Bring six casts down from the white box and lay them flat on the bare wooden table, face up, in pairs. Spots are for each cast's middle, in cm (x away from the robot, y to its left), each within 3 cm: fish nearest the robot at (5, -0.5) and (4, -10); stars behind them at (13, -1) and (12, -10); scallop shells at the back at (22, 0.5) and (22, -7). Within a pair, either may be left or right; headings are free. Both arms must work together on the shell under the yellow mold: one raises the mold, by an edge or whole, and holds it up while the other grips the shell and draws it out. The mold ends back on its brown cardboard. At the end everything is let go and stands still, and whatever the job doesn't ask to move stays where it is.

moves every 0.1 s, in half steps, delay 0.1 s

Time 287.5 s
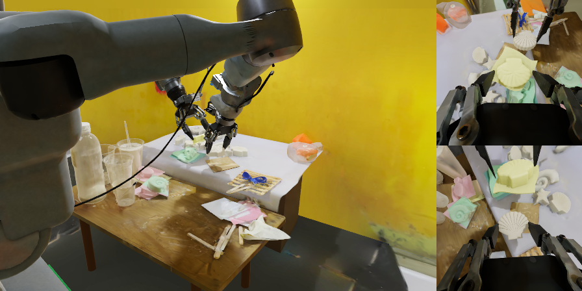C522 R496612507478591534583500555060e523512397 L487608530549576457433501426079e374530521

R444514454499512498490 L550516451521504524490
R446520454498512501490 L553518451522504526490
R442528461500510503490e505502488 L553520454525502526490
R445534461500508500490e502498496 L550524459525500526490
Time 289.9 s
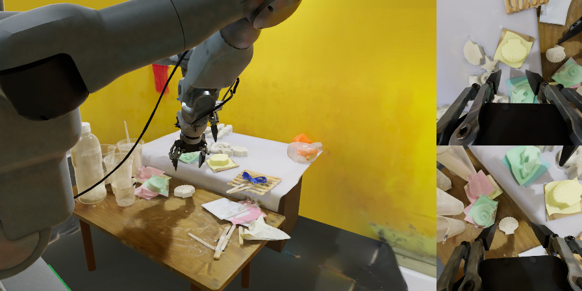C522 R477618491486591538594500535074e519496396 L493611527519596481429500429051e395517517

R540486540507526499512 L455502561508506506500
R543494550507532499509e486492523 L456502562508506506500
R545494554507532499500e484494530 L453502562509506508500
R551494556509532498500 L455502561509506508500
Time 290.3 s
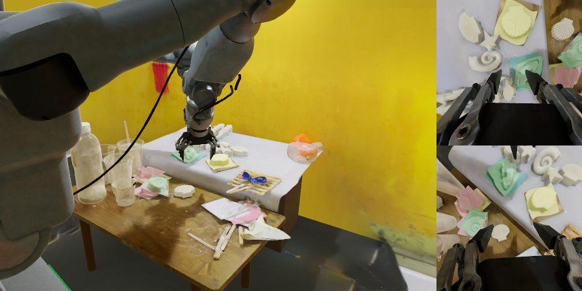C522 R484615499493590543598499518086e518495397 L484612539513598486426500433050e394515517

R551496556509534498500 L453500559508506506500
R546498556507534499500 L458500555508506506500
R547496557510534499500 L462498551508504506500
R550498557510536499500 L481498530
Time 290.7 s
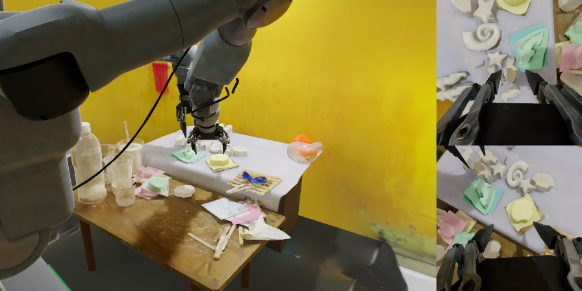C522 R495614510506587548600497493086e517498402 L475613550507599491423500437050e392515517

R547500554507534499500 L492496512
R547500557509534498500e498550525 L497498503
R549500556509534498500e501558523 Le507484496
R525504534507522502500 Le509484495
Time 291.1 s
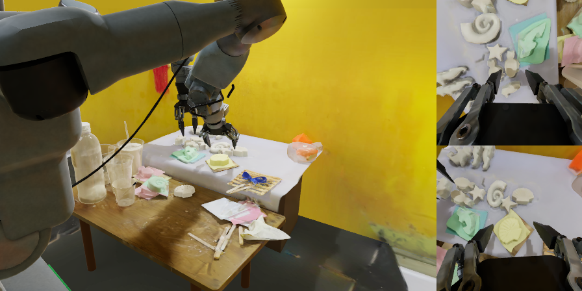C522 R506614521520585550595496469086e516504407 L474613552507599492423500436050e392514517

R522500531506518500500 L500496506
R526502530506520500500
R525502531506518500500e495536518
R520502523504514499500e496536511
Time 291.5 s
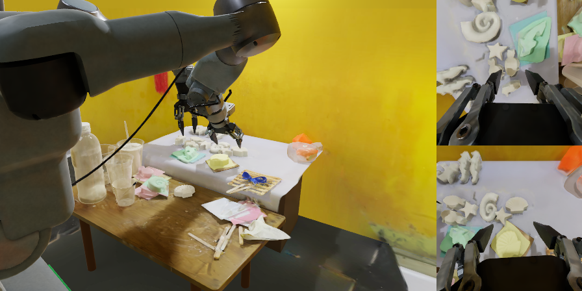C522 R511614527526583550590498456086e515510411 L473613552506600492423500437050e393512517

R513504521503512500500
R511502519503512500500 Le509486495
R510500518503510500500 Le510486494
R509502513503508500500e497524505 L497500505
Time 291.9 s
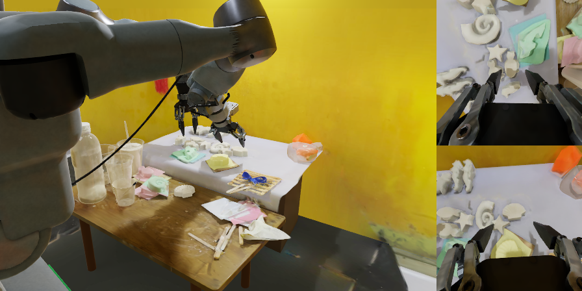C522 R514614530530582549586499449086e514516413 L474613552507599492422500437050e393511517

R509502513503508500500e498528504
R508504512501508502500
R508500512503508500500
R502500509
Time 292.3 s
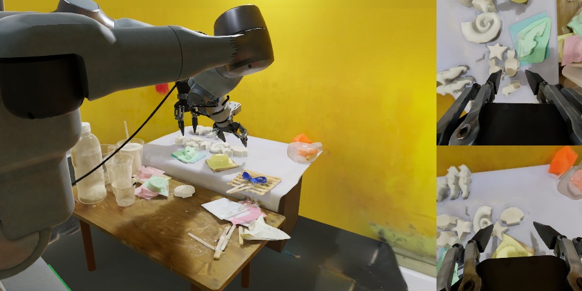C522 R517615533533581548583499445086e514519414 L474613552506599492422500437050e394511517

R498502504
hold
R496502501
R496502501
R496502501
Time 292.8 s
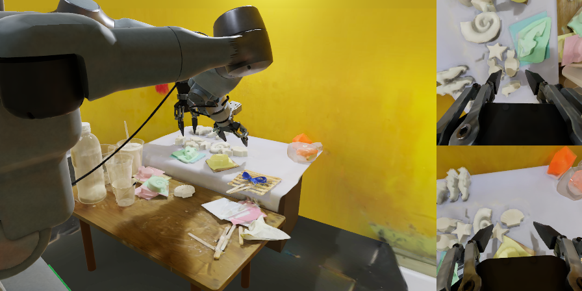C522 R517615533534581548582500443086e513520414 L473613552506599492423500437050e394510516

hold
hold
hold
hold
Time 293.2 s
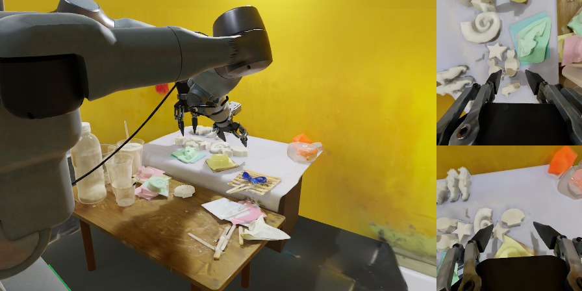C522 R517615533534581548582500443086e513520415 L473613552506599492423500437050e394511516

hold
R507510508 L505514496499508498500
R510524515 L508530493499514498500
R516534518497500500500 L503544495498508501500
R517538517 L500546494
R519532518e489548509 L499542498
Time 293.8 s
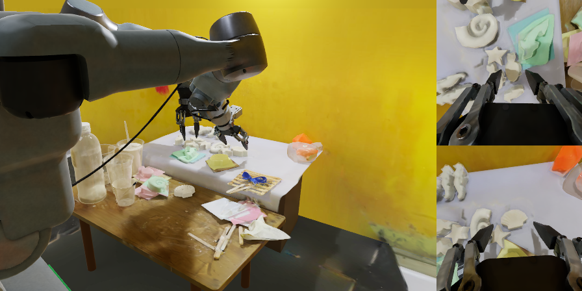C522 R518619536533581548582499443086e511523417 L475618552507599491419500442050e396514516

R517532514e491552505 L497538497
R508522506500504503460 L497524497500500500460
R504506505500502500460 L497510497500500500460
R500498503500500500460 L497504500498500501461
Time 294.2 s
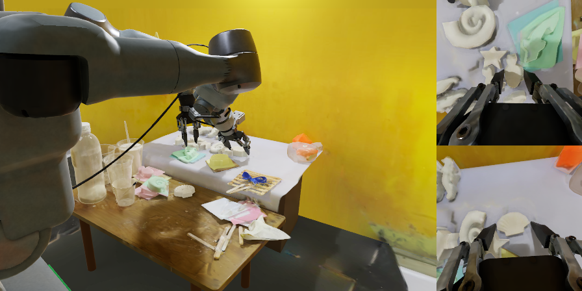C522 R521624538534581547582499443068e509530419 L476624551507599491419501442037e397517516

R500500500500500500460 L497502500500500503466
R501484502500500500460e506508492 L497488500501498502466
R501470502500500500460e509504489 L497474497500500500466
R498452501 L498450501
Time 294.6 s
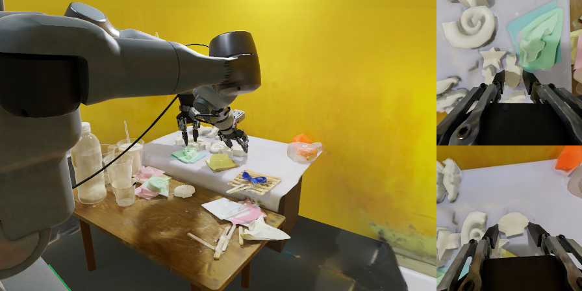C522 R521623538535581547582498443060e510530418 L475622551506599491419500441035e397516516

R498440501 L500438503
R501442504 L501446502
R501454504 L500460500
R500478500e506502492 L499480498e505480496
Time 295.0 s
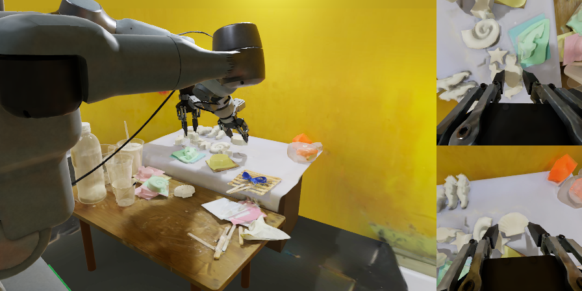C522 R521613539534581547582498443060e511526417 L475612551506599492419500442035e395510516

R501490502e503508495 L500492500e506488495
L498500504
hold
hold
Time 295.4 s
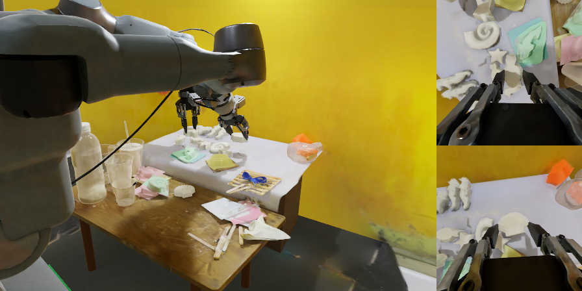C522 R521611539534581547582498443060e512526416 L475611551507599491419500442035e395508516

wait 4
L490502477498496501490
L482504455500492500490
L479504439500492500490
L478504432498492501490
R492500478500492500490 L479504428497492500490
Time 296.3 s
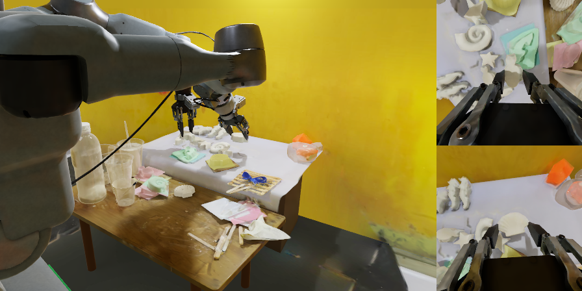C522 R521611539534581547582498443060e513526415 L472612543506599492423500436035e389505517

R484500458500484500490 L476504430499490498490
R481498442500480500490 L478502429499490498490
R473498439500476500490 L478502426499492498490
R470500436500476500490 L479502428500492500490
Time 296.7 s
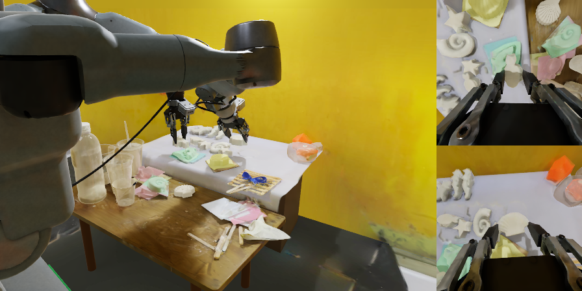C522 R519611530529581551588499452060e518525406 L467613530507599492429500430035e381503518

R472500434500476500490 L478502429500492500490
R472500434498476501490 L481502426499492498490
R475500434497476500490 L481502429499490498490
R473500436499476498490 L484504427499490498490
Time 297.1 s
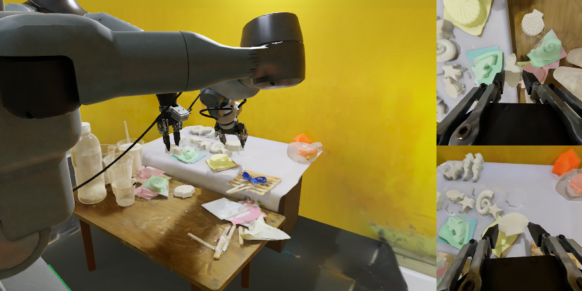C522 R514611517520581555595499468060e525522392 L462614516508599493434500425035e375501519

R472500434500476500490 L485508425499492498490e518442481
R473502433500476500490 L483508432501492502490
R476500433500478500490 L481506439503492503490
R473502433498476501490e508470442 L483508435501492502490e534446473
